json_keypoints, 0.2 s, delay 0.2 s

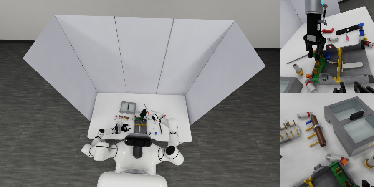R 419 -8 74, 25 45 -86, 89 -45 3, 29. L 289 119 87, 37 -75 -55, -92 -23 -31, 24. Camera -82 -11 1504, 50 2 -87, 6 -100 1
{"right": {"points": [388.5, -61.7, 177.1, 396.8, 3.1, 73.5, 440.8, -18.8, 75.0]}, "left": {"points": [244.9, 208.8, 152.8, 268.8, 113.9, 79.9, 309.5, 124.0, 93.5]}}

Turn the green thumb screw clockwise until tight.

{"right": {"points": [400.6, -67.2, 173.9, 389.5, -2.2, 70.6, 437.8, -12.3, 70.8]}, "left": {"points": [245.0, 208.7, 153.0, 269.4, 114.0, 80.3, 309.2, 123.8, 93.6]}}
